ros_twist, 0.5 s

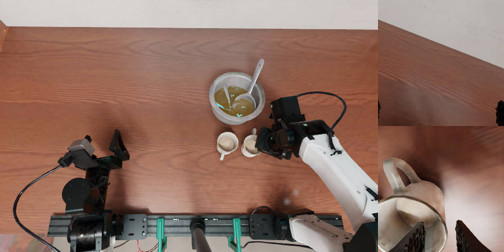R 239 -210 78, 13 6 -99, -34 -93 -10, 28. L 242 270 171, 99 3 -15, 8 -94 34, 95. Camera 65 35 785, 32 -1 -95, 0 -100 1

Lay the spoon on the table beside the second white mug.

right_twist: {linear: {x: 0.064, y: 0.046, z: 0.099}, angular: {x: -0.10, y: -0.13, z: 0.44}}
right_gripper: {position: 0.022}
left_twist: {linear: {x: 0.000, y: 0.000, z: 0.000}, angular: {x: 0.00, y: 0.00, z: 0.00}}
left_gripper: {position: 0.095}
